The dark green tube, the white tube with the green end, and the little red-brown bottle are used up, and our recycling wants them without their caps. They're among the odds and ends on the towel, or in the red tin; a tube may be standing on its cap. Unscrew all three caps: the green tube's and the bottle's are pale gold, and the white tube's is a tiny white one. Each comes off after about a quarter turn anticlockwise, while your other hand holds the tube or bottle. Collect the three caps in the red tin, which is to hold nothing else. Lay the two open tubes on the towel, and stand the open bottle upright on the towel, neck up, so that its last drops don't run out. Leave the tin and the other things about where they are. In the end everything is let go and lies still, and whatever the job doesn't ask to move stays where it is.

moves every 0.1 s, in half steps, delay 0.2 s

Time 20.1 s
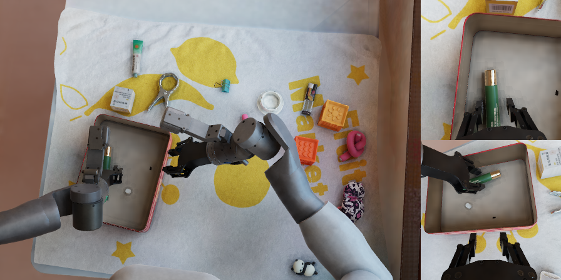C579 R475810302431572497525528593036e569766240 L437833301498590544600504495036e370739249

R505502503 L500502500500500500471
L500500500500500500480
L500500500500500500480
R500492502496498501500 L506482500502504500481
R503486503493494504500 L513466501504508499490
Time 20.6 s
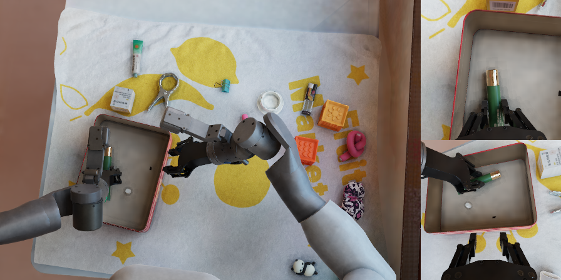C579 R475810302431572497525528593036e570765241 L437834302498590544600504495021e370739249

R506484507491492506500 L521464503510520498490
R508484508491492506500 L526470504516532498490
R511482510491492506500e513468534 L526478496516536498490
R511480510490492509500e515464535 L527482493516536496490
R518486514491494504500 L527482491516534496490
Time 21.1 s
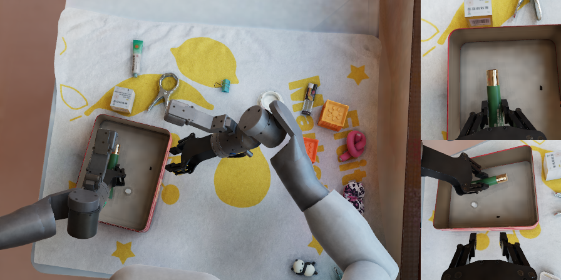C579 R476806302427567486516537591036e571761246 L443827302510585552597504475021e368735247

R517486512489494505500 L526482489514534497490
R513482511489494507500 L526482489514536497490
R509482512489496507500e505466530 L525480494516536496490
R507484511489498507500e507464529 L525478494516534496490
R516488513491498504500 L528474495516534496490
